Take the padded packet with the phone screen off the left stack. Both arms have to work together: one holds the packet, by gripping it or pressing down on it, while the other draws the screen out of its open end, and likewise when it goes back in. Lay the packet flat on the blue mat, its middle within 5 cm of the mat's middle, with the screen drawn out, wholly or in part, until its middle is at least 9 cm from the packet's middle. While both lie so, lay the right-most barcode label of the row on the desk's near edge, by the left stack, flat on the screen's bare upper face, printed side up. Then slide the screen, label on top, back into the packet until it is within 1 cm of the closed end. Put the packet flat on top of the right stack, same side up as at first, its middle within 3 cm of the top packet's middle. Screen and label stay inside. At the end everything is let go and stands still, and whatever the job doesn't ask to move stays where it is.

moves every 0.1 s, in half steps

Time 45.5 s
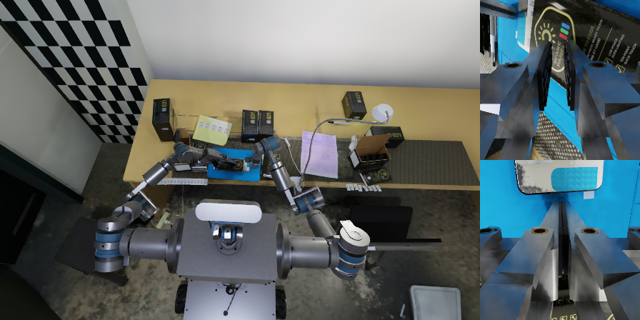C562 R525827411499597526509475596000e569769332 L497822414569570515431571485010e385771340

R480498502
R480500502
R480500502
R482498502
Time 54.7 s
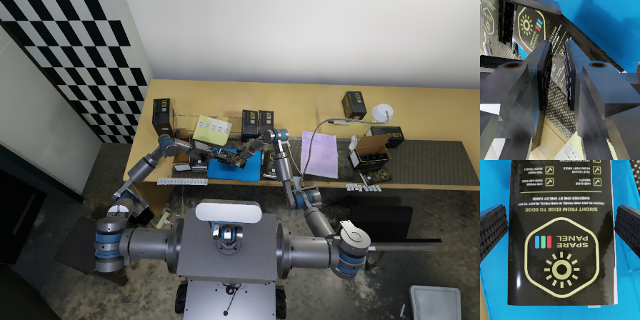C562 R499816417459589518538499593084e564764334 L483804411569571515431571485010e374765342

R573498511500556494500e484538455
R591496509499562496500e482540449
R608494504499568496500e481536447
R622492495499572498500e483536445
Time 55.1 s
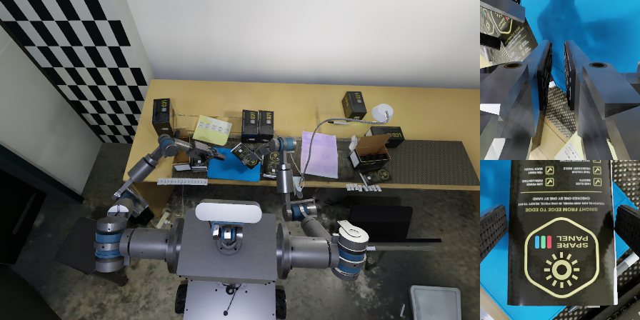C562 R520814419475590535578498563084e561772324 L483804411569571515431571485010e374765342

R630494487500574500500e485532444
R631496476501572502500e486528448
R624498468501564502500e488522454
R606500465499554503500e488516462
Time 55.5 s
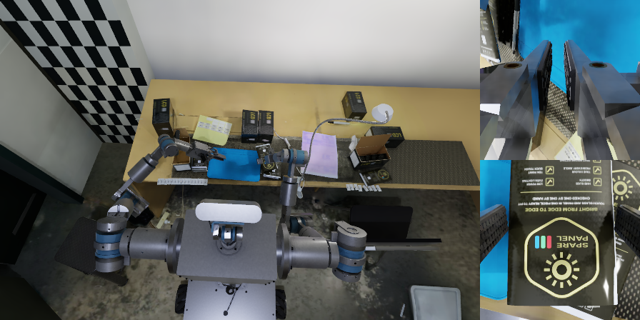C562 R547813414494590543599499517084e558777313 L483804411569571515431571485010e374765342

R580500469499540503500e492510473
R546500479500524500500e495506485
R517500493500510500500e498502494
R504500499
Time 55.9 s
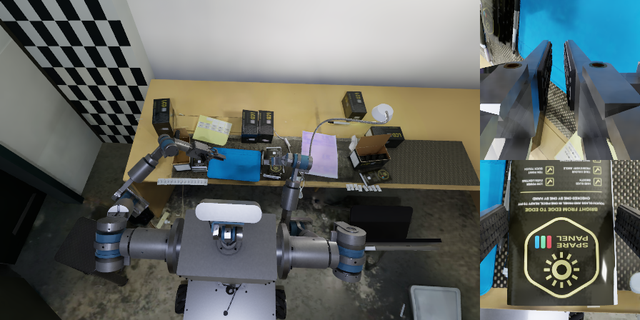C562 R555812410500590544600499501084e557779309 L483804411569571515431571485010e374765342

hold
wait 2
R502510499504500499500
R500520500508500500500
R497524499509500501500e540530473
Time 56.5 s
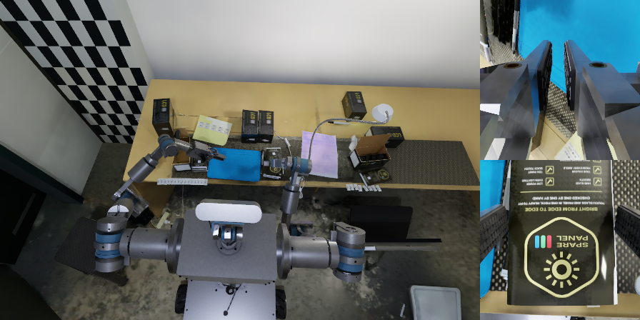C562 R555815410499588547600500501084e558781306 L483804411569571515431571485010e374765342

R502524499508500500500e554532479
R506520500
R502514499
R500510500e530508503
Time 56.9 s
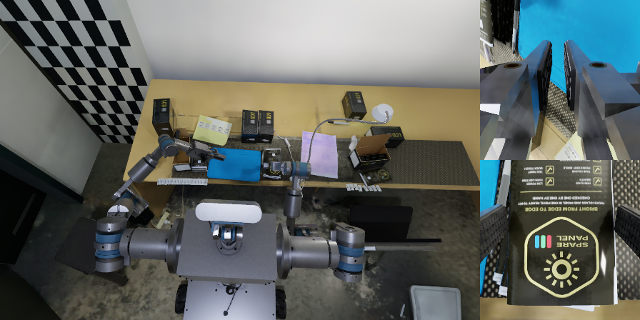C562 R555818410500587550600499501084e564785303 L483804411569571515431571485010e374765342

R500508500e538510507
R504506499
hold
R500500500500500500514
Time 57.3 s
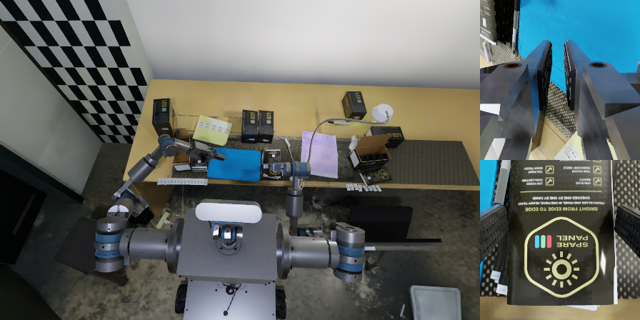C562 R555820409500587549600500501085e569786303 L483804411569571515431571485010e374765342

R500500500500500500510
R502500499500500500507
hold
hold
